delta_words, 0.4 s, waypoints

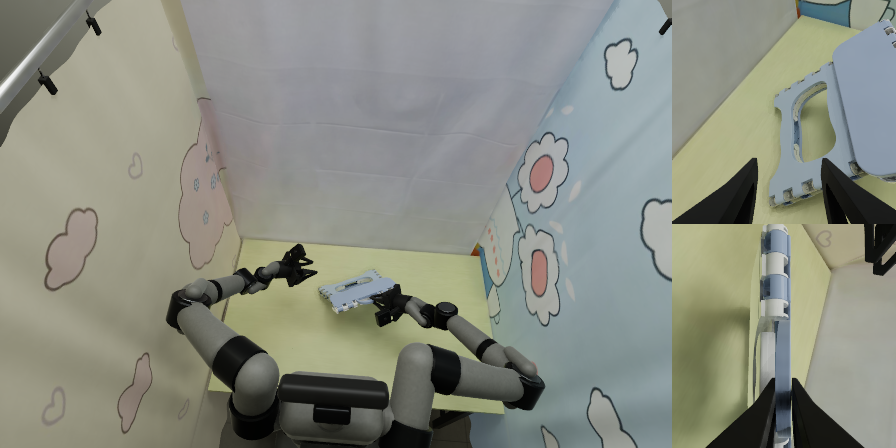R 154 1186 499, -75 55 37, -24 -75 62, 9. L -50 1170 602, 84 45 30, 36 -5 -93, 40. Camera 1408, 2 83 56, 100 -3 0

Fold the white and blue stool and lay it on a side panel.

R right 14 down 45 near 43 tipaway 4 tipleft 2 close 9 L left 4 down 3 away 1 ccw 1 tipright 3 close 1
